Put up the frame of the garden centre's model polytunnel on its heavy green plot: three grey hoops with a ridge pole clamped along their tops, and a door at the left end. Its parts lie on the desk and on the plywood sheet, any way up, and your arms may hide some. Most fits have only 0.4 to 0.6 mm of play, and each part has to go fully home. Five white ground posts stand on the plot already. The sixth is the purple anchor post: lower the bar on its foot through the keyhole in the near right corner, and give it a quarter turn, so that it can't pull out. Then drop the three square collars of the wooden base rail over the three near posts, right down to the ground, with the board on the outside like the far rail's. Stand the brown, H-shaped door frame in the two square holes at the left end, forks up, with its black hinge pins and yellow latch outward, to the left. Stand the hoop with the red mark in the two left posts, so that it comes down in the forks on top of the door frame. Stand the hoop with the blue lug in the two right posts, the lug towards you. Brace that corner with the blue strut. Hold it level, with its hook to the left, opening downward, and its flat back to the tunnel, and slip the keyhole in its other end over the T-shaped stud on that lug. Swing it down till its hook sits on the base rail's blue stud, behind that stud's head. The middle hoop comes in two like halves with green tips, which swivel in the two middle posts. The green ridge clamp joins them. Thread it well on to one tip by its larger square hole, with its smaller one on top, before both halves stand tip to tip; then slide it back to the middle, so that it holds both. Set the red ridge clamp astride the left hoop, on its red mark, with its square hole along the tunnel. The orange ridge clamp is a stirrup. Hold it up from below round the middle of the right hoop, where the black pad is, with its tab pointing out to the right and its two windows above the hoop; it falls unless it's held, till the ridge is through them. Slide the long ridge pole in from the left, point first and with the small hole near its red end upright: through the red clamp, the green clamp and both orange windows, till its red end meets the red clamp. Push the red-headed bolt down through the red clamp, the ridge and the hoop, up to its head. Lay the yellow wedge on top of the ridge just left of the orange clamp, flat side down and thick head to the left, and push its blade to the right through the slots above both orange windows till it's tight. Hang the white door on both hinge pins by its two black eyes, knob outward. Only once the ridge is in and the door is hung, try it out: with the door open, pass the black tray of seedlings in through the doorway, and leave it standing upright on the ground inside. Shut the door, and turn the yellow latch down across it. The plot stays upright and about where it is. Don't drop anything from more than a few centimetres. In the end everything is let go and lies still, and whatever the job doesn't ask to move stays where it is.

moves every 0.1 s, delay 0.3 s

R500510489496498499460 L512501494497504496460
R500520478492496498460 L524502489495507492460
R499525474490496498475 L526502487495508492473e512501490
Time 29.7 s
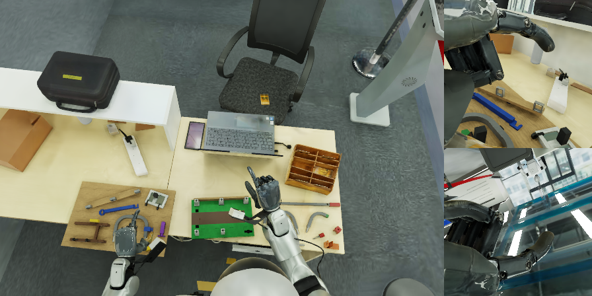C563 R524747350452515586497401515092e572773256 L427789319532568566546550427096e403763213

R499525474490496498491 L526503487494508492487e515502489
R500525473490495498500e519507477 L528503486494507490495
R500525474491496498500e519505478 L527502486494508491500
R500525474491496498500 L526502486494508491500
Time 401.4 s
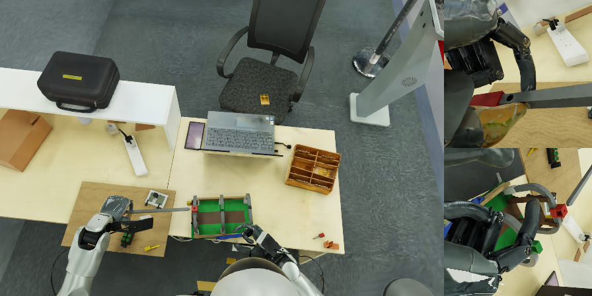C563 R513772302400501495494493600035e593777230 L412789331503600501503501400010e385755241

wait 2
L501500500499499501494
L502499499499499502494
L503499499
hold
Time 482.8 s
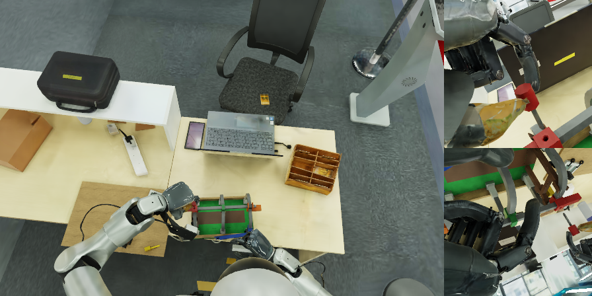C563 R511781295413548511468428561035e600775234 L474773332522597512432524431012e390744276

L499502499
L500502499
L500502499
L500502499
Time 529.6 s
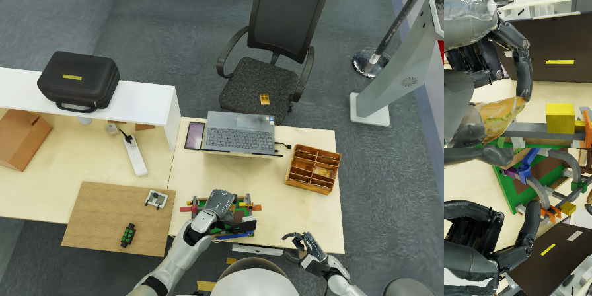C563 R556770295405531509497461592037e630757219 L514779335536592519486525404000e444771259

L500507499
L500508499501500499500
L500507499e491500503
L499507499501501500500e491500504
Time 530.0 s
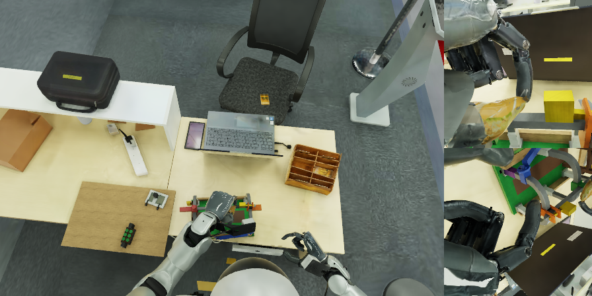C563 R556770295405531509497461592037e630757219 L514782335537591520485527405000e442771258

L498503502
L499501502
hold
hold
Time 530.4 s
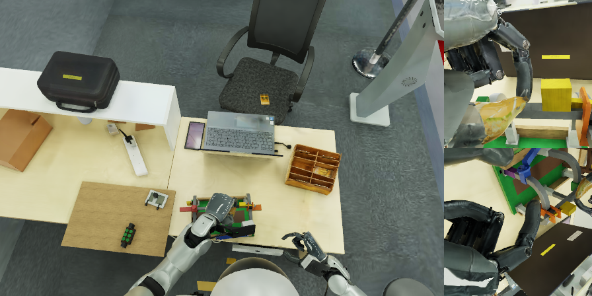C563 R556770295405531509497461592037e630757219 L515784334538590521485529405000e440771258

L502499501501497499500
L504500501502495497500
L506501499502496497500
L506502498501496497500
L506501499501495496500
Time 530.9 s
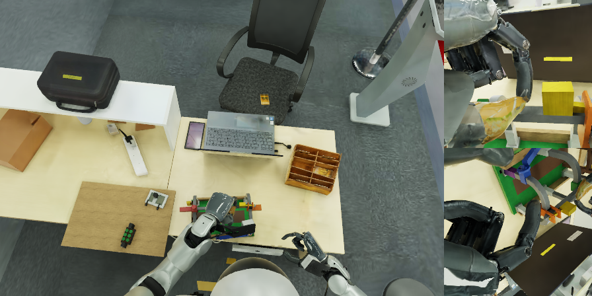C563 R556770295405531509497461592037e630757219 L515784335539589524488530406000e441771258

L507502499501495497500
L507501499501495497500
L507500499502495496500
L505501498501498498500
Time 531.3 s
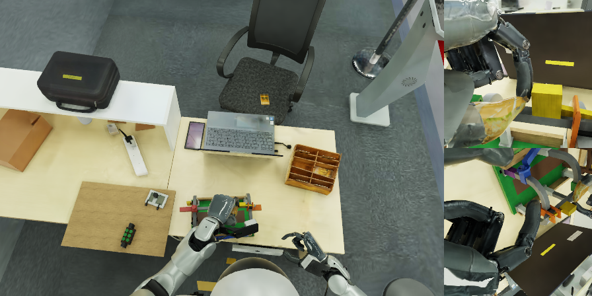C563 R556770295405531509497461592037e630757219 L517784335541586529496533406000e444772255

L500500500
L500500500500500500500
hold
hold
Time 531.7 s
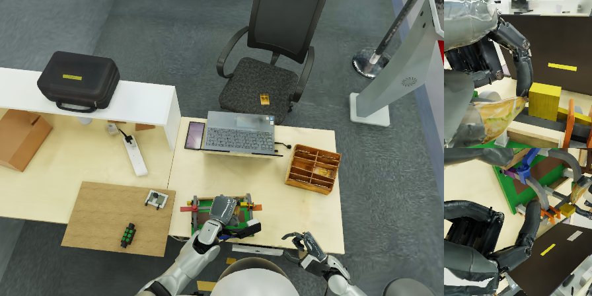C563 R556770295405531509497461592037e630757219 L518784336542584533502536407000e446772253

L498500499499503502500
L495501498497506504500
L493500499497507505500
L493500500498506504500
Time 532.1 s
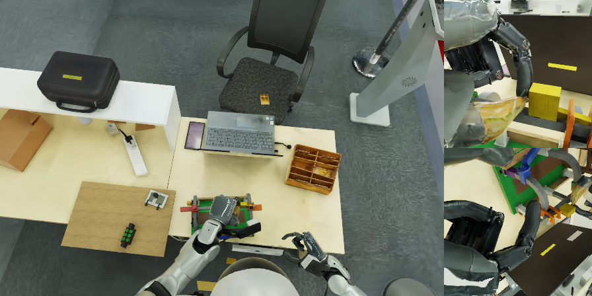C563 R556770295405531509497461592037e630757219 L518784335542585533501535407000e446772254

L493500501499505504500
L492500500498505504500
L494499500498504503500
L496499502
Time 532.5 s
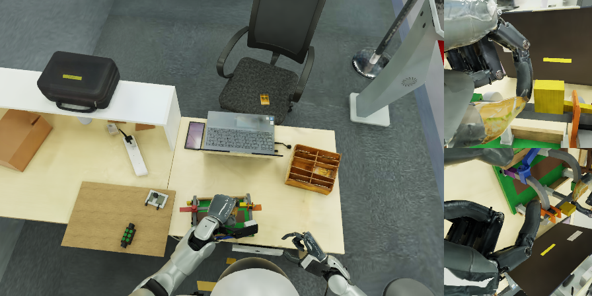C563 R556770295405531509497461592038e630757219 L516785334540588525490531406000e443772256

L498500501e495499505
Le495499504
L498500502
hold
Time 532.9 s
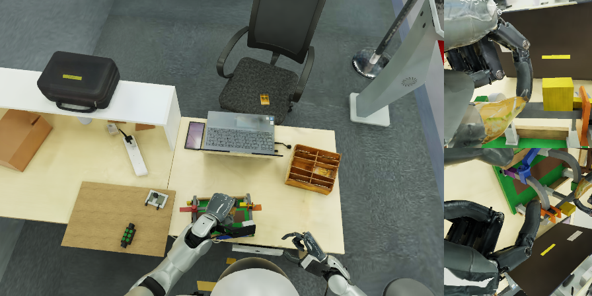C563 R556770295405531509497461592038e630757219 L515785334538590522485529405000e440771258

hold
hold
hold
R488507496498498502500 L495490499500500501500
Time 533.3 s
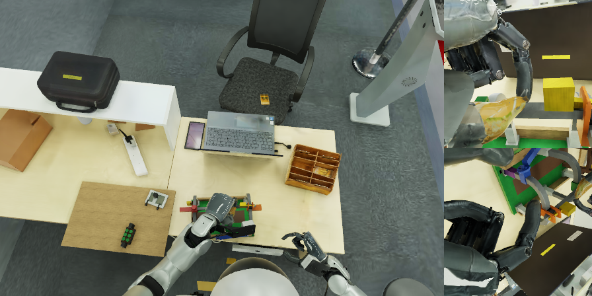C563 R556770295405531509497461592038e629757219 L515785334538590522485529405000e439771259

R475514493496495504500 L491480497500501502500
R476513494497495504500 L491480498501501502500
R478511495497496503500 L483483495501501505531
R475513494496495503500 L475482491501502508531
R475513494497495504500 L473482491501503509518
R476513494497495504500 L471485491501503510505e489501497
